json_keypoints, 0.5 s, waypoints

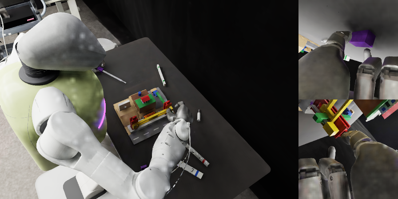R 488 -118 125, 7 76 -65, -100 6 -4, 24, tips -41 -76 199, -37 -106 197, -20 -74 103, 1 -77 96, 20 -84 87. L 299 439 24, 38 -32 -86, 83 53 17, 38, tips -48 69 201, -45 116 201, -20 74 102, 0 76 96, 18 82 86. Camera 68 -598 1023, 30 52 -80, 86 -50 0
{"right": {"points": [479.3, -208.7, 202.9, 510.1, -118.9, 126.2, 466.0, -116.2, 124.4], "thumb": [-41.0, -76.2, 198.8], "index": [-37.4, -106.5, 197.2], "middle": [-19.7, -74.3, 102.9], "ring": [0.9, -77.1, 96.3], "little": [20.2, -84.0, 86.6]}, "left": {"points": [252.7, 477.7, 127.9, 323.0, 454.3, 29.1, 274.8, 423.3, 19.2], "thumb": [-47.7, 69.3, 200.7], "index": [-44.9, 116.1, 200.7], "middle": [-19.6, 73.8, 101.7], "ring": [0.2, 75.8, 96.3], "little": [17.6, 81.9, 86.2]}}

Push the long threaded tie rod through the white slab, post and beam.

{"right": {"points": [479.3, -208.8, 202.6, 511.1, -119.0, 126.0, 464.7, -116.2, 124.2], "thumb": [-40.8, -76.7, 198.6], "index": [-37.1, -105.7, 196.9]}, "left": {"points": [255.6, 478.1, 116.7, 321.5, 451.9, 16.9, 281.3, 426.1, 8.9], "thumb": [-45.9, 73.3, 199.4], "index": [-43.5, 112.5, 199.6]}}
